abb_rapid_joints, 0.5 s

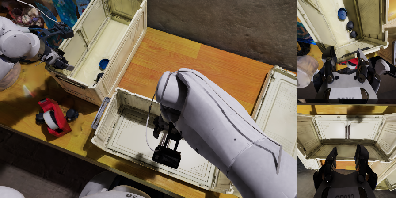R joints 53 -99 -53 -91 -83 -40 -59, 325 -8 281, -19 -3 -98, -2 100 -2, 55. L joints 32 -13 -30 -88 -1 -14 -71, 457 441 241, 30 -19 -93, -36 -93 7, 65. Camera 182 6 938, 33 12 -93, 35 -94 0
T_ROB_R: MoveAbsJ [53.0,-98.6,-53.0,-91.4,-83.3,-40.4,-58.9], vmax, fine, tool0;
T_ROB_R: g_MoveTo 54.9;
T_ROB_L: MoveAbsJ [31.7,-13.3,-30.4,-88.0,-0.7,-14.4,-70.5], vmax, fine, tool0;
T_ROB_L: g_MoveTo 64.9;

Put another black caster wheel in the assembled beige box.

T_ROB_R: g_MoveTo 56.4;
T_ROB_L: MoveAbsJ [34.3,-3.5,-30.1,-94.5,-3.5,-17.7,-65.1], vmax, fine, tool0;
T_ROB_L: g_MoveTo 65.7;
